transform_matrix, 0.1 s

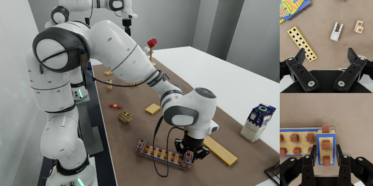R 482 -582 45, -1 0 -100, 76 -65 0, 40. L 487 397 354, 3 1 -100, -11 -99 -1, 88. Camera 146 -903 647, 28 80 -53, 95 -33 0
right matrix: 0.649 0.761 -0.008 0.482 0.761 -0.649 -0.003 -0.582 -0.008 -0.004 -1.000 0.045; gripper: 0.040
left matrix: 0.993 -0.114 0.033 0.487 -0.114 -0.993 0.009 0.397 0.032 -0.013 -0.999 0.354; gripper: 0.088

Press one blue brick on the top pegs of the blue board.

right matrix: 0.649 0.760 0.002 0.481 0.760 -0.649 0.001 -0.581 0.002 0.001 -1.000 0.044; gripper: 0.062
